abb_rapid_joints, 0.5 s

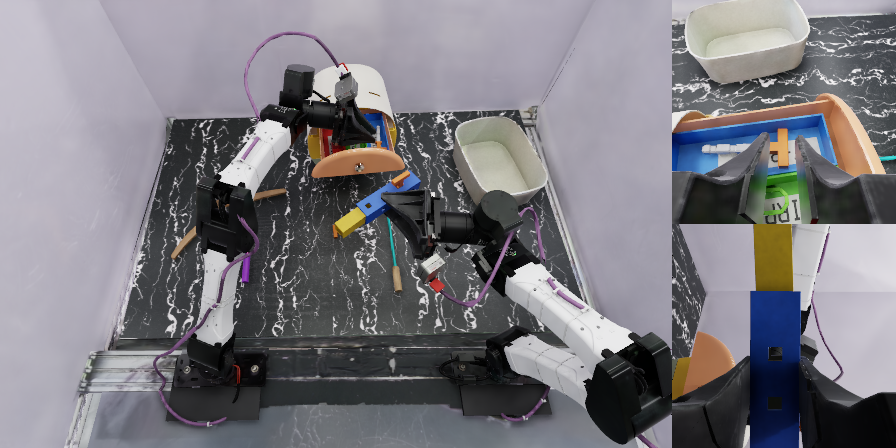R joints 25 57 33 29 -59 -87, 230 -52 313, 9 100 3, -3 -2 100, 32. L joints -21 132 125 -20 71 26, 471 -38 246, -7 -99 -15, -100 6 1, 21. Camera -178 25 951, 50 2 -86, 0 -100 -3
T_ROB_R: MoveAbsJ [25.0,56.8,33.4,28.6,-59.4,-86.5], vmax, fine, tool0;
T_ROB_R: g_MoveTo 32.0;
T_ROB_L: MoveAbsJ [-21.0,132.5,124.6,-20.2,70.7,26.2], vmax, fine, tool0;
T_ROB_L: g_MoveTo 20.9;

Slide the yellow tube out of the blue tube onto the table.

T_ROB_R: g_MoveTo 0.0;
T_ROB_L: MoveAbsJ [-21.2,134.9,143.3,-36.0,70.7,25.1], vmax, fine, tool0;
T_ROB_L: g_MoveTo 20.7;
